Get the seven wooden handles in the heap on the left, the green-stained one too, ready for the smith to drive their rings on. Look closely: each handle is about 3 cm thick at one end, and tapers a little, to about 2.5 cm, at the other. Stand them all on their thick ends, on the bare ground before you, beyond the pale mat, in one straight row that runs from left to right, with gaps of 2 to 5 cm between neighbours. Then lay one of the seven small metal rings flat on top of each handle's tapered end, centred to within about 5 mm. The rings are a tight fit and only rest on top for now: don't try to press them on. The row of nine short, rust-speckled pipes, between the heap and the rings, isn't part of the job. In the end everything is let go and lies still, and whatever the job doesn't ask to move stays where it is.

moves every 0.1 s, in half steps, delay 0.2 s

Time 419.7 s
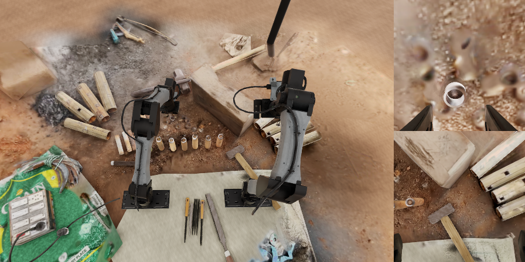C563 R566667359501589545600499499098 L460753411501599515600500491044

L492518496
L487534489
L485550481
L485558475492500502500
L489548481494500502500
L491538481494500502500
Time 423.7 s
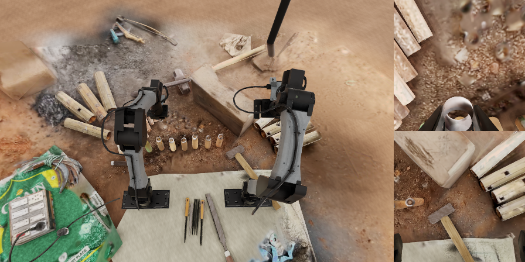C563 R566667359501589545600499499098 L445733385499599511600501501025

L449478389508490498500
L451496413508494498500
L459508449506498498500
L467508476506502498500
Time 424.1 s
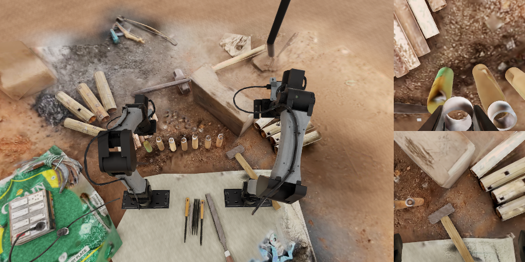C563 R566667359501589545600499499098 L434731362498599510600501509025

L484498499508504498500
L496490504508504498500
L504484506508504498500
L506484508508502498500
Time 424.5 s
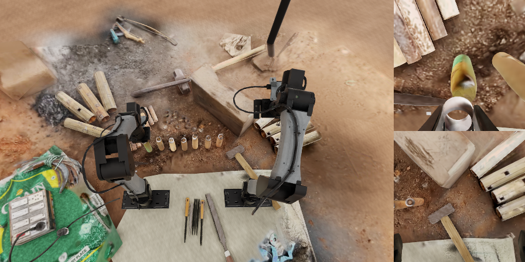C563 R566667359501589545600499499098 L430734358497600509600502509025

L506482506508502498500
L506482506508502498500
L506484506508502498500
L506490506
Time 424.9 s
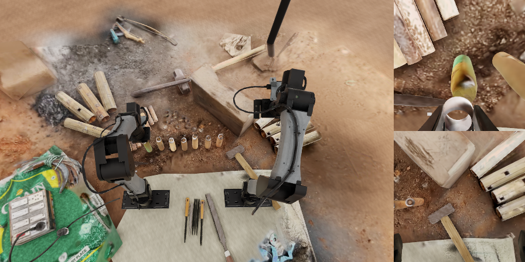C563 R566667359501589545600499499098 L430733358497599511600502509025

L504496502
hold
hold
hold
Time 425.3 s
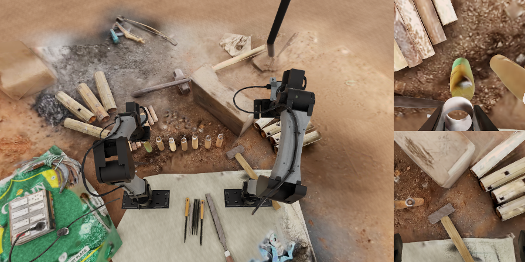C563 R566667359501589545600499499098 L430732359498599513600501508025

hold
L504514502500500498500
L508528504498500494500
L508532498496500494500
L506534494494500496500
